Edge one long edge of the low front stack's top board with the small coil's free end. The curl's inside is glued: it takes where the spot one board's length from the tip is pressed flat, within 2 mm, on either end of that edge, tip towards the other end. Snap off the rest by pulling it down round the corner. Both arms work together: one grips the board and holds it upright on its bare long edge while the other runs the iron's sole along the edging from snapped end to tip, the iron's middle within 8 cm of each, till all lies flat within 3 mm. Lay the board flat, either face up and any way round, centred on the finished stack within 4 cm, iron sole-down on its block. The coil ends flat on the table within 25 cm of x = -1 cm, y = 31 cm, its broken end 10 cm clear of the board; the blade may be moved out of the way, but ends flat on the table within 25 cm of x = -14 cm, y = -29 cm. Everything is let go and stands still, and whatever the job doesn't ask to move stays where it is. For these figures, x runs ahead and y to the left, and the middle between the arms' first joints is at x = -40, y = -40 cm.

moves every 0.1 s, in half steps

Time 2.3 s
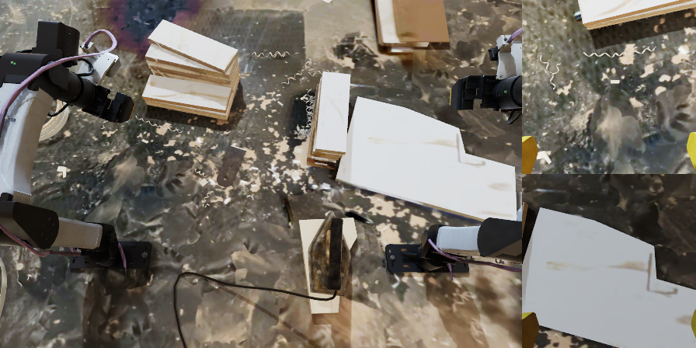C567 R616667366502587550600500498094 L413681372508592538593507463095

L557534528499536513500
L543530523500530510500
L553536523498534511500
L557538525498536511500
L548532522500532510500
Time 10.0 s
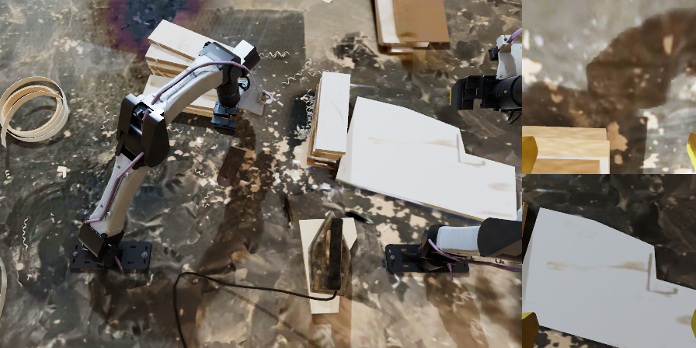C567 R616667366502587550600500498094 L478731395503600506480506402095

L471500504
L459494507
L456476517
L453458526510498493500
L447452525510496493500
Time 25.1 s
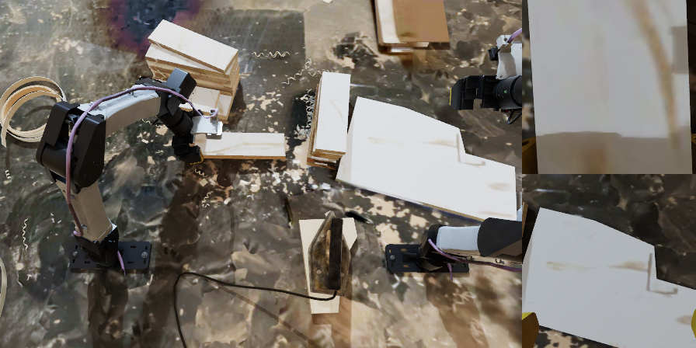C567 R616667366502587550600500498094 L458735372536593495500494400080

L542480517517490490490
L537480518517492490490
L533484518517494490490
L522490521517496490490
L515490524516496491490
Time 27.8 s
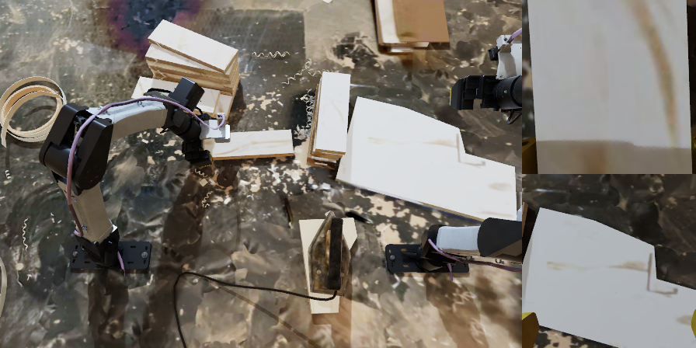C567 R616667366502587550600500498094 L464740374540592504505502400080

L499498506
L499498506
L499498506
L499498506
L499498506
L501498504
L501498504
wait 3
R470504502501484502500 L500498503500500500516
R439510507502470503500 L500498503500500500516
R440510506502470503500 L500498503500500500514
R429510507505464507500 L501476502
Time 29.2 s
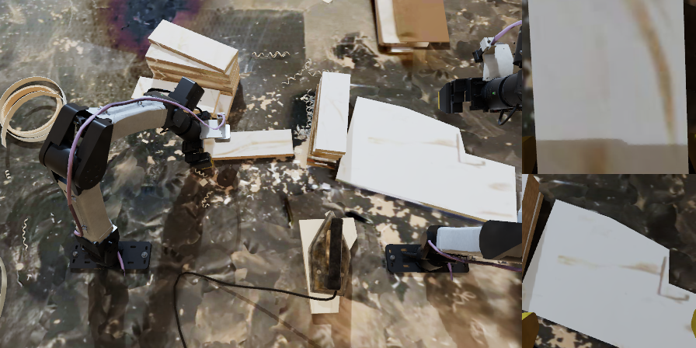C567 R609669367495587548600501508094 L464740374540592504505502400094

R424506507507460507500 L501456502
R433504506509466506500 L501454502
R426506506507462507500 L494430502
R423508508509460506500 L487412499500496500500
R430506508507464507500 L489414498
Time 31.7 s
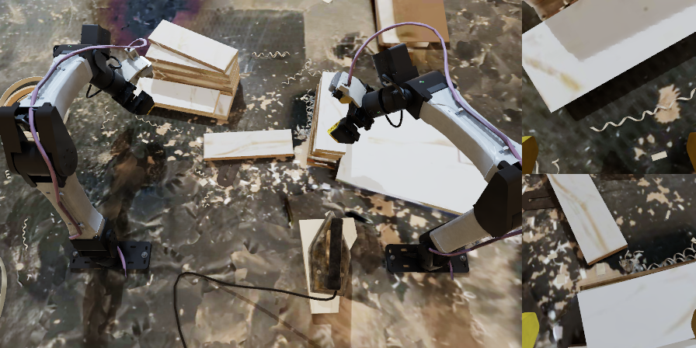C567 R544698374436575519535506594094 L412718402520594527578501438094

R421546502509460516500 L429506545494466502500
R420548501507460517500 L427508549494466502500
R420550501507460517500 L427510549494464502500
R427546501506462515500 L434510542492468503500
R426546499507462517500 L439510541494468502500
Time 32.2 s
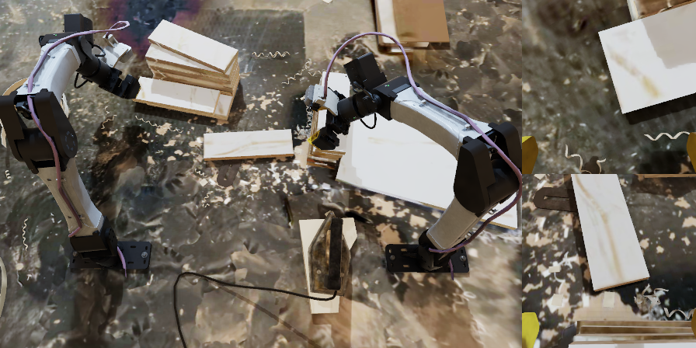C567 R531710375430571506514506599094 L399720414514594530590501456094

R428536499507464517500 L443510538494470502500
R429526504510466517500 L447510533494472502500
R443510503509472516500 L458510520494480502500
R461498501508480514500 L464508515494482502500
R477490499504488512500 L468508513494484502500
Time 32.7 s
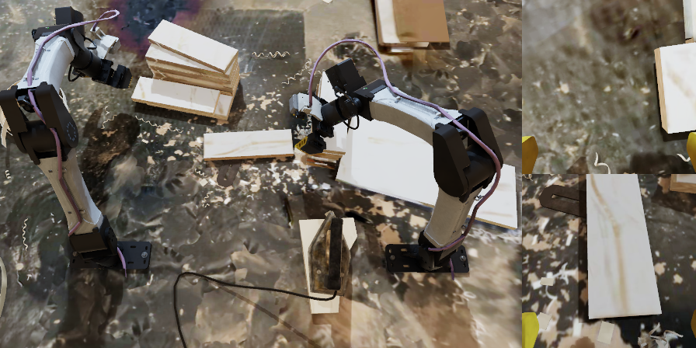C567 R522717376426568498499502600094 L391721421509595531595501469094

R483488497503490510500 L469506515494486502500
R485490496500492507500 L472508512494488502500
R487492495499494506500 L473508507494488502500
R488492496499494506500 L476508505494490502500
R488492496499494506500 L478508503494490502500
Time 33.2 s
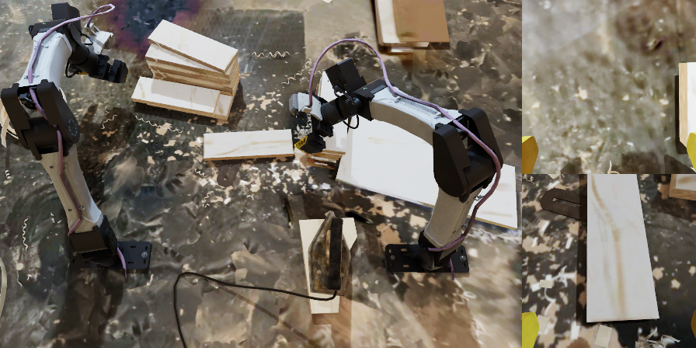C567 R522716376426567498498501600094 L388722424507595531597501476094

R488494496497494507500 L477508506495490503500
R488494494497494507500 L479508505495492503500
R489494495497494507500 L483506500496494501500
R489494495499494506500 L486506498496496501500
R489494495498494504500 L489504495
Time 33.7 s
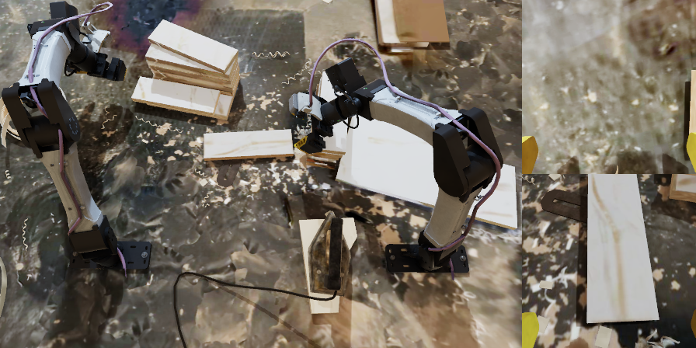C567 R521716376425566498498501600094 L386722425505595531598502479094

R489494495498496504500 L492504496
R489494495498496504500 L492504496
R489496495498496504500 L492506496
R489496495498496504500 L492506496
R489496495498496504500 L492506496
R489496495498496504500 L492506496
R489496495496496505500 L492506496
R489496495498496504500 L492504496
R492498496 L493502497
R495498496
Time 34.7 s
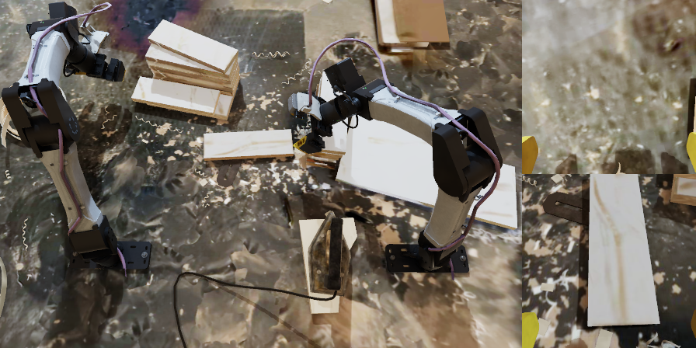C567 R521715376425566497497501600094 L385723425505595529598501480094

R496498498
R496498498
R496498498
R496498498
R496498498
R496498498
hold
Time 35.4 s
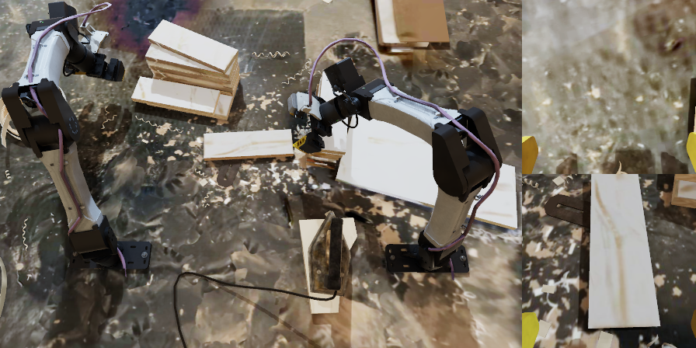C567 R520715376424565497496501600094 L385722425505596529598501480094

hold
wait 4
L506522501
L508542501
L510564500500502500500
L514574500
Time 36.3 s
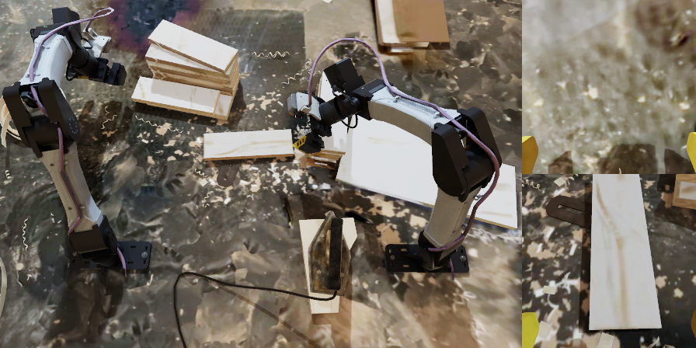C567 R520715376424565496496501600094 L385728424505596528598501480094

L524556503
L535538505
L547518504506502501500
L554506501506502501500
L550496499506500501500
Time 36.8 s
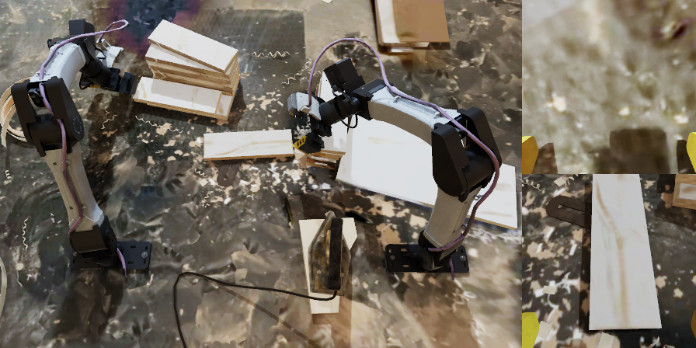C567 R520715376424565496496501600094 L390736423505596526598501479094

L544488496506500501500
L540484494506500501500
L531478495507500500500
L528474498507500500500
L526468501509500499500
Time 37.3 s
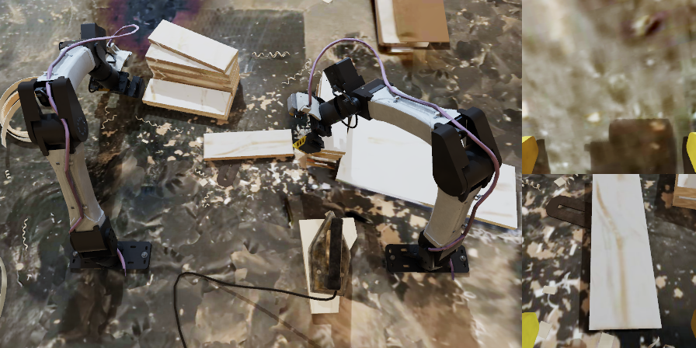C567 R520715376424565496496501600094 L395739422504597525598501479094

L528464502510500500500
L532466500510500500500
L533466498509500499500
L526468499509500499500
L520470501509500499500
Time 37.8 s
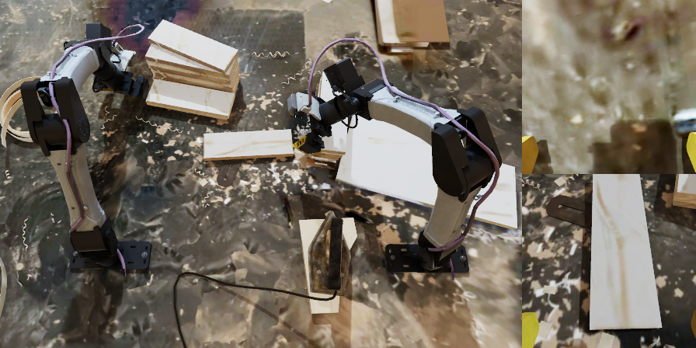C567 R520715376424565496496502600094 L398738422504597525598502479094

L514470500509500499500
L514470500509500499500
L514468502509500499500
L514468502509502499500
L514468502509502499500
L514468502509502499500
L514468502509502499500
L514468502509502499500
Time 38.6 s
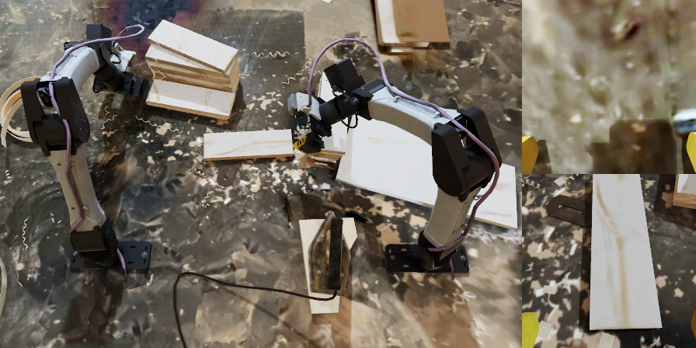C567 R520715376424565496496502600094 L398738421504597525598502479094

L514468502509502499500
L514470502509502499500
L511482502506500498500
L506496501
L499506498
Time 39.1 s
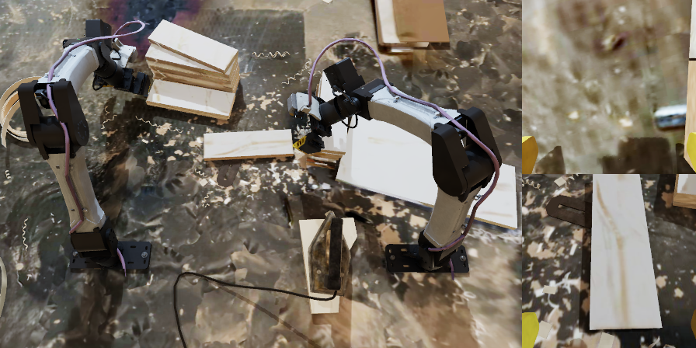C567 R520715376424565496496502600094 L400734422504595530598503479094

L499508498
L499506498
L499506498
L499506498
L499506498
L499506498
L499506498
L499506498
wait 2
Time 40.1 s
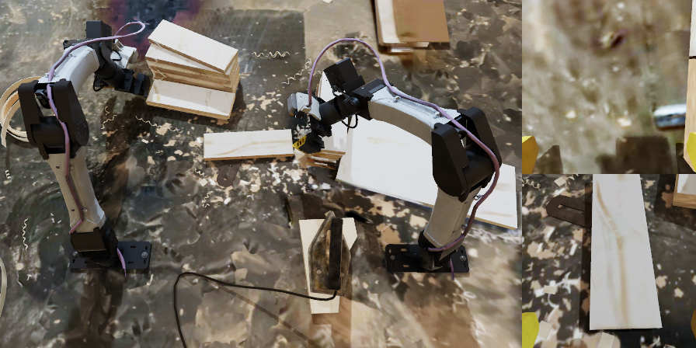C567 R520715376424565496496502600094 L400734422504596529598502479094

hold
hold
L485474503500500500466
L472444505498500501466
L453424504501488504482
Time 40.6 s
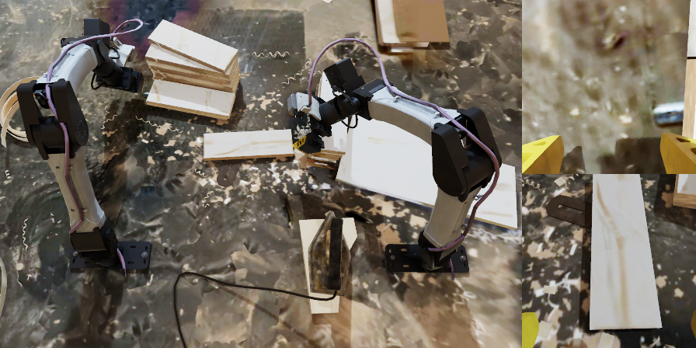C567 R520715376424565496496502600094 L400733422505596529598501479061

L440416501503476508500
L437440484500464510500
L438454475498456514500
L441458478502450516500
L440462481504446517500
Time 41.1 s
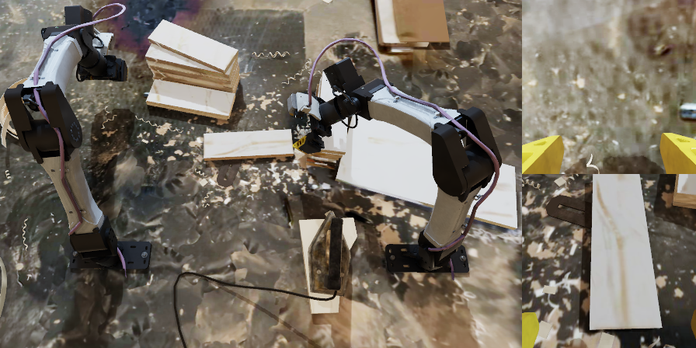C567 R520715376424565496496502600094 L390721422494594532600506501061

L438468478506444515500
L434474476506442515500
L432478480509442516500
L432476484513442518500
L434476486516442518500
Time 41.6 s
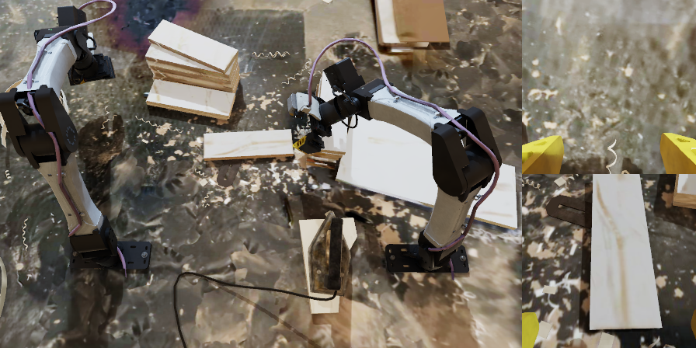C567 R520715376424565496496502600094 L381718418478593531594512532061

L432474487518442519500
L430474488521442519500
L429474489521442519500
L430476488522442521500
L430478488524442520500
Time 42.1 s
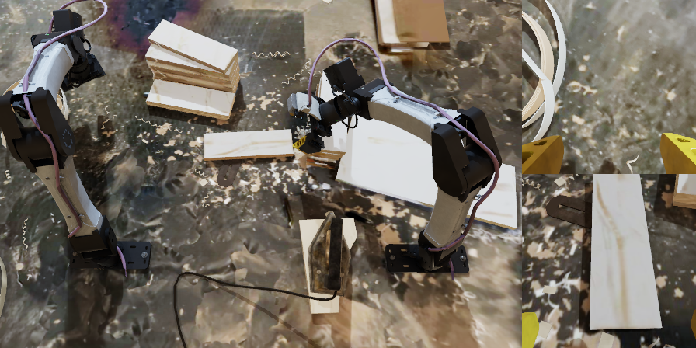C567 R520715376424565496496502600094 L372717416461587530578514561061

L431480485525444521500
L431478485527444520500
L444476491521458519500
L448476493520462518500
L451478490520464518500
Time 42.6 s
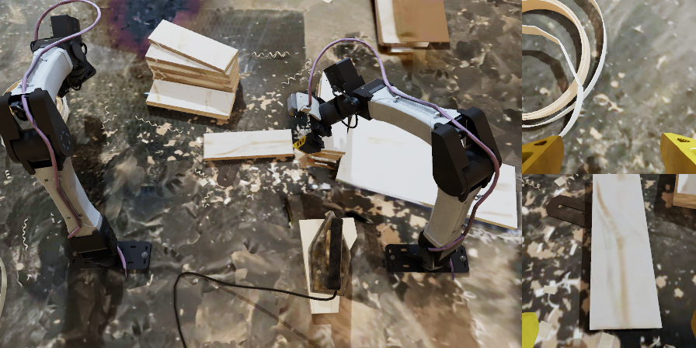C567 R520715376424565496496502600094 L365716415448581527559510580061

L452480488519464516500
L460480489513472515500
L461478491513476515500
L463480492513476515500
L462484488513476515500
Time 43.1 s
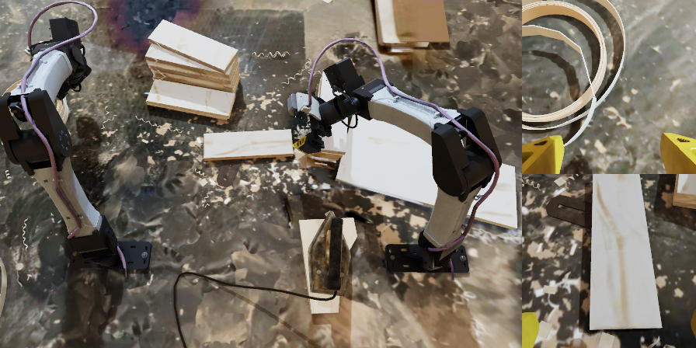C567 R520715376424565496496502600094 L361716414442577526547506588061

L460482489513474515500
L462482488510474515500
L467480492509480513500
L473484492505486511500
L478486493503490510500
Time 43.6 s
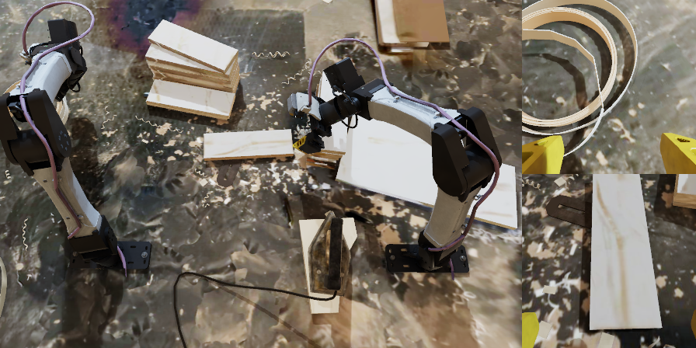C567 R520715376424565496496502600094 L358716413438574525539501592061

L480486492500492510500
L483488493500492510500
L483488493500494510500
L483488493500494510500
L483488493498494511500
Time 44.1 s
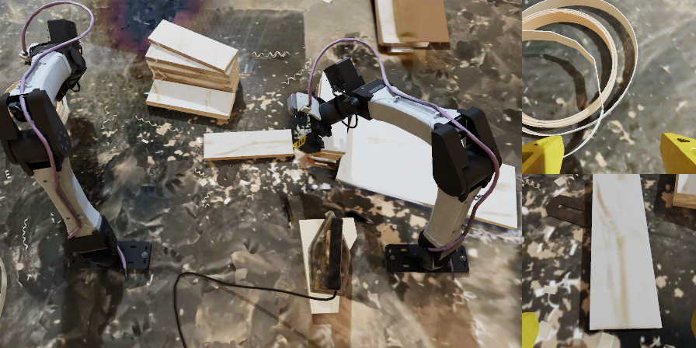C567 R520715376424565496496502600094 L357716413437574525538501593061

L483488493498494511500
L481490491497494510500
L484490492497494510500
L484490492499494508500
L484490492499494508500
L484490492497494510500
L484490492497496510500
L484490492497496510500
L484490492497496510500
L474506494500494517480
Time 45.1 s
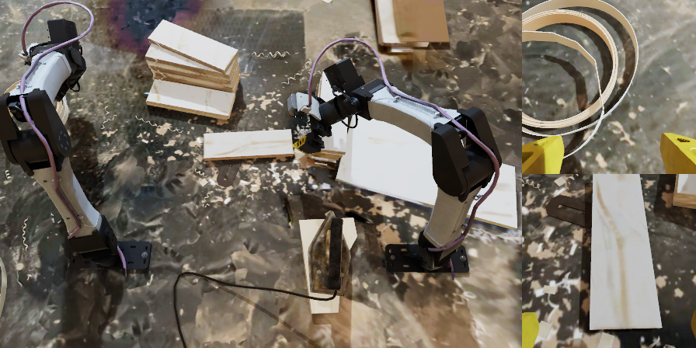C567 R520715376424565496496502600094 L357715413437573525537501593056

L462520498503492525480
L455534502505492528489
L451536510508494531500
L450540516510494532500
L453546516508496531500
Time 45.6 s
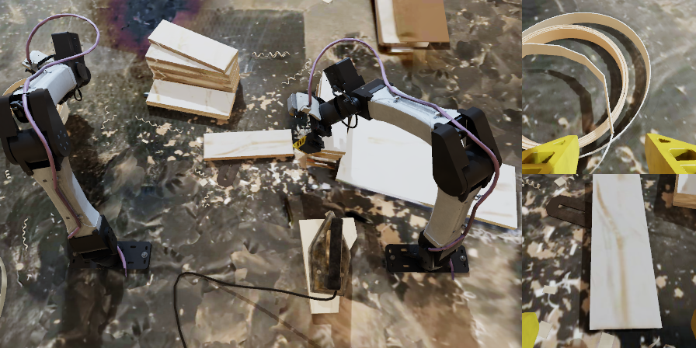C567 R520715376424565496496502600094 L352720413428564526535501594041

L462540512503496525500
L468534510501496519500
L473528510500496514500
L477526506498496511500
L480536499496496508500
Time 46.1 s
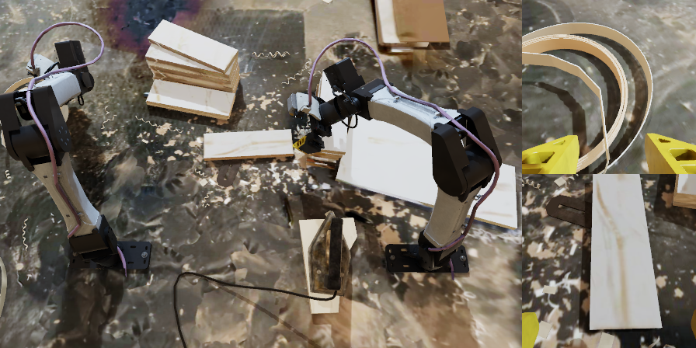C567 R520715376424565496496502600094 L348725415423557529534499594041

L483540497493498507500
L484540494492498506500
L485542496492498506500
L485540496492496506500
L487542495492498506500
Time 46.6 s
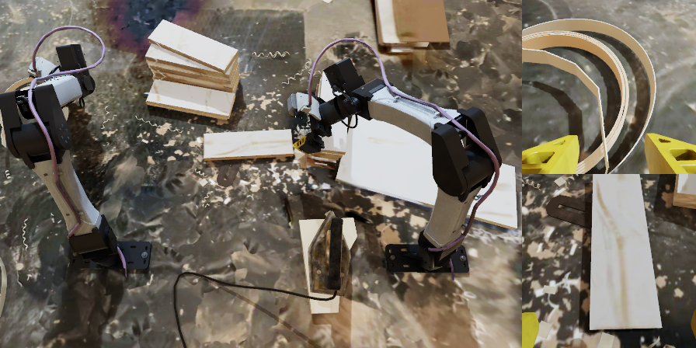C567 R520715376424565496496502600094 L347728416422556529534499594041

L488538494491498504500
L487532492491498504500
L488526494492496503500
L491524494493496505500
L491526494492498503500
L491526494492498503500
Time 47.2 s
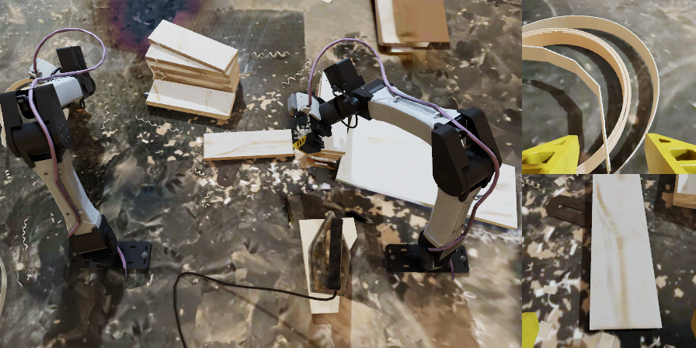C567 R520715376424565496496502600094 L346730416422555529534499594041

L491526494492498503500
L491526494491498504500
L493526493491498504500
L493526493491498504500
L493526493491498504500
L493526493491498504500
L493526493491498504500
L493524493492498503500
L494512495
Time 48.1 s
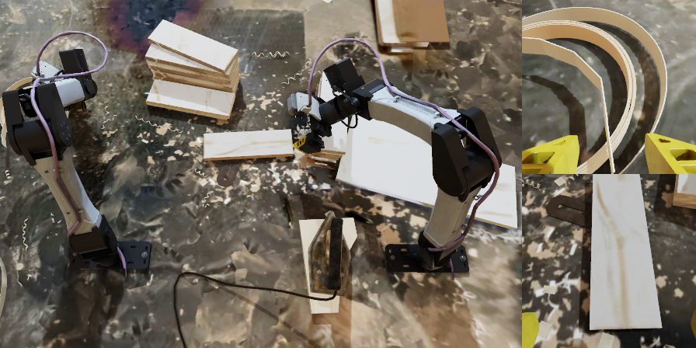C567 R520715376424565496496502600094 L346733415421556527534502594041

L495500496
L496496498
L497498500
hold
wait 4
L500496497500498500460
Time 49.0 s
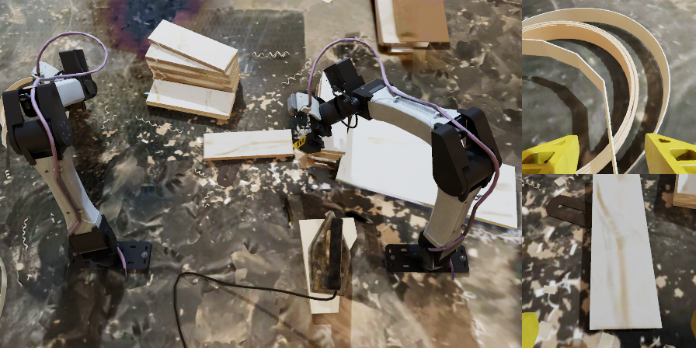C567 R520715376424565496496502600094 L345733415421555526533503594030

L503492498500498500460
L503494498500500500481
L503496498
L504496499
L504496499
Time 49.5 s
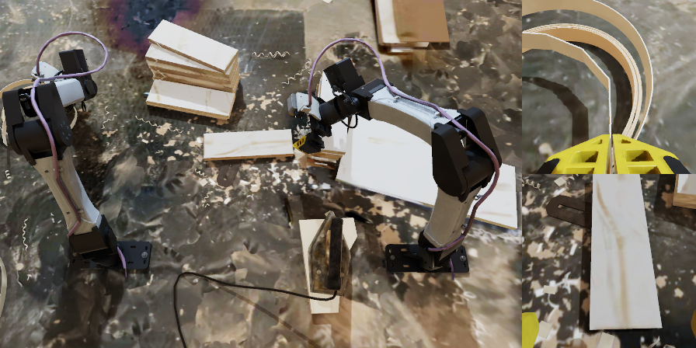C567 R520715376424565496496502600094 L345733415420555526533503594001

L503496498
L504496499
L504496499
L504496499
L504496499
L504496499
L504496499
L504496499
L503496498
L505482497
L507468493
L511448480501510494500
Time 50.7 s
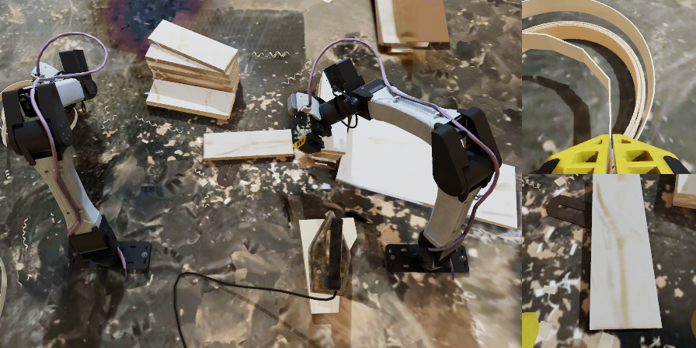C567 R520715376424565496496502600094 L345732414421556525533505594001

L515428470500520490500
L520426456501536487500
L522434452501546487500
L525460445500554490500
L530476452503560493500
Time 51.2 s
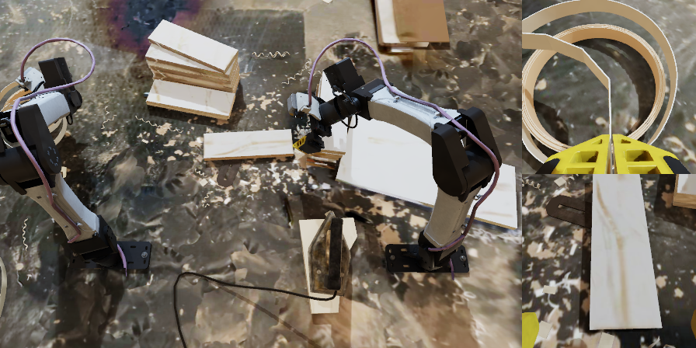C567 R520715376424565496496502600094 L349723400431562537550505586001

L534482458505566497500
L536478465509568499500
L536470472513568501500
L539466475516568501500
L544466479516570501500
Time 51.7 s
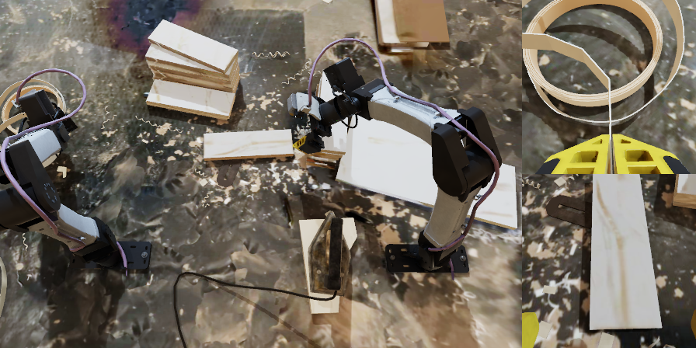C567 R520715376424565496496502600094 L354724385450566556576503565001

L547468479514572502500
L553472482514572502500
L559474483512572504500
L567478484511574502500
L570482482508574501500
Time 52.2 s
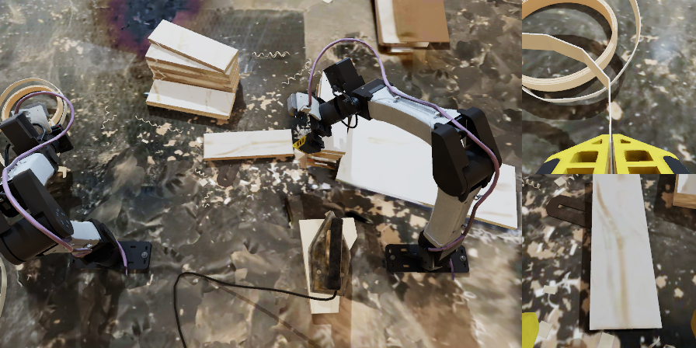C567 R520715376424565496496502600094 L360722377472564572594501535001

L575486481507574500500
L579488480507572500500
L581490479506572498500
L583490478508572497500
L583490475508572497500
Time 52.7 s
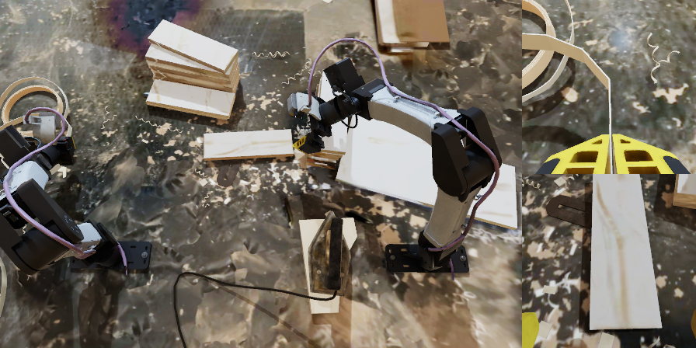C567 R520715376424565496496502600094 L371723371500565576600500500001

L583484475509572496500
L583478478510572497500
L581470479513570498500
L583472478513570498500
L586478473511568495500
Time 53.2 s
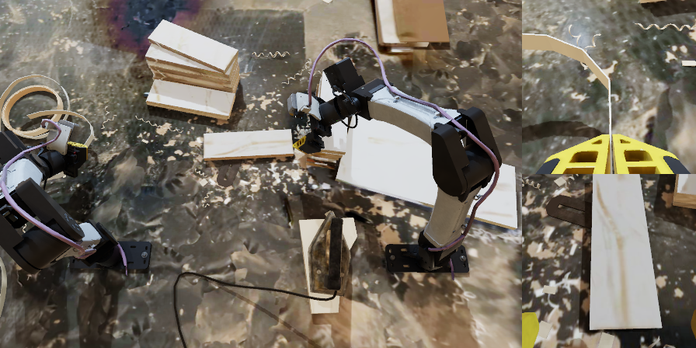C567 R520715376424565496496502600094 L383723365528566570593500463001

L591480470511568492500
L594478470510566490500
L598476469510566490500
L598474469510564490500
L597474468512564489500
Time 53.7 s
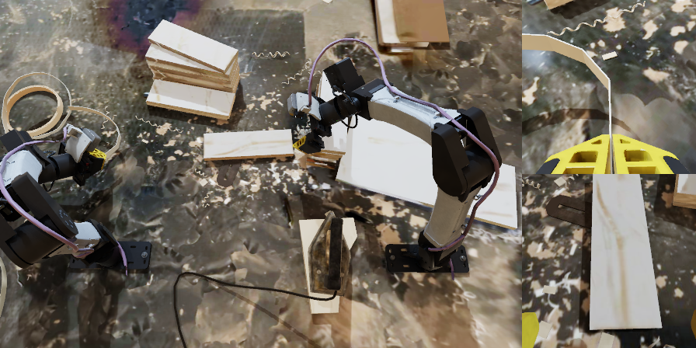C567 R520715376424565496496502600094 L398723359552566554572500431001

L597474468511562487500
L601476470508560487500
L605476472507558485500
L576474483507540485500
L571476486507534485500
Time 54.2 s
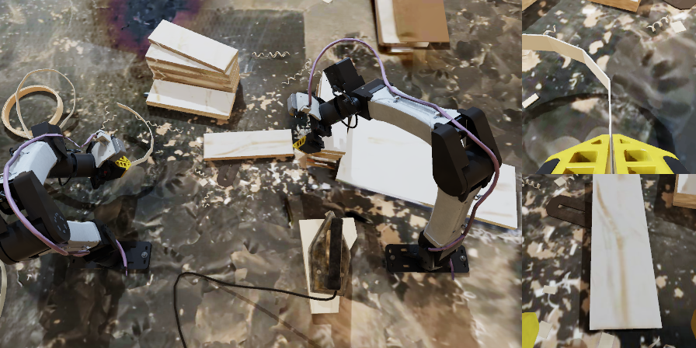C567 R520715376424565496496502600094 L413724353567566533544500410001

L569476490507530485500
L576476490504532485500
L555476495504522485500
L546476499504516485500
L543476502504514485500
